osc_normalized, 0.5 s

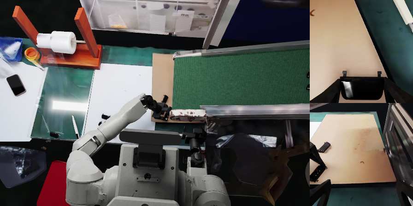R 355 -229 145, 92 4 -39, 3 -100 -4, 89. L 452 -78 23, -20 -64 -74, -96 29 1, 56. Camera 16 -10 1423, 35 1 -94, 8 -100 2

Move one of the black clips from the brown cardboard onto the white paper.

[0.000, 0.000, 0.000, 0.000, 0.000, 0.000, -0.98, -0.002, 0.032, 0.141, 0.000, 0.002, -0.005, -0.10]
